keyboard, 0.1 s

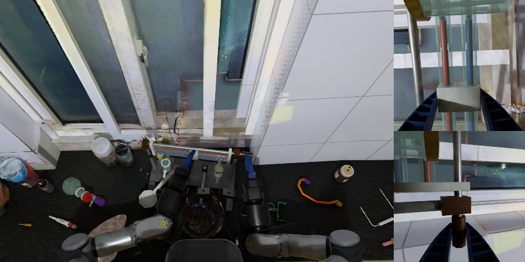R 159 1025 422, -14 -25 96, -5 -97 -25, 18. L -33 1075 446, 39 0 92, 0 100 0, 52. Camera 1316, -1 89 45, 100 2 0

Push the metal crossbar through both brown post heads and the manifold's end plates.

R> a2 x18 L> x40
